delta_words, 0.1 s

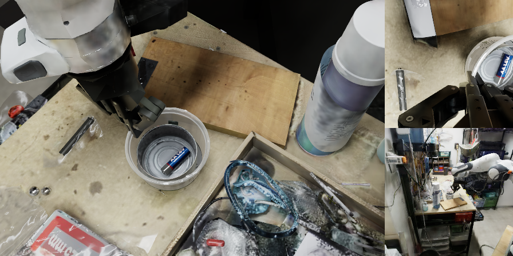R -80 491 251, 15 98 -9, 85 -18 -50, 4. Camera 552, 0 89 45, 100 0 0

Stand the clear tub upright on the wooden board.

R right 1 up 18 away 2 tipaway 0 close 4
